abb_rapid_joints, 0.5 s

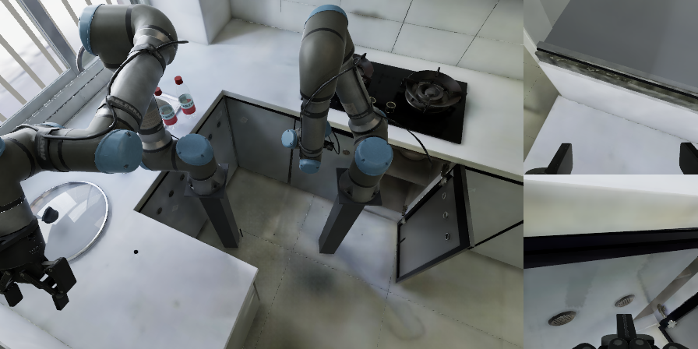R joints -8 -122 -151 -41 60 130, 280 -233 642, 42 -69 -60, -67 -68 31, 0. L joints 90 -77 -100 -59 91 0, -530 435 1175, -57 0 -82, 0 100 0, 87. Camera -563 1 1723, 52 7 -85, 7 -100 -4
T_ROB_R: MoveAbsJ [-8.3,-122.0,-151.4,-41.0,59.9,130.3], vmax, fine, tool0;
T_ROB_R: g_MoveTo 0.4;
T_ROB_L: MoveAbsJ [90.0,-77.0,-100.2,-59.1,90.7,0.0], vmax, fine, tool0;
T_ROB_L: g_MoveTo 87.1;

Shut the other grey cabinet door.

T_ROB_R: MoveAbsJ [-31.3,-97.3,-155.0,-45.3,72.7,84.6], vmax, fine, tool0;
T_ROB_R: g_MoveTo 0.0;
T_ROB_L: g_MoveTo 87.2;
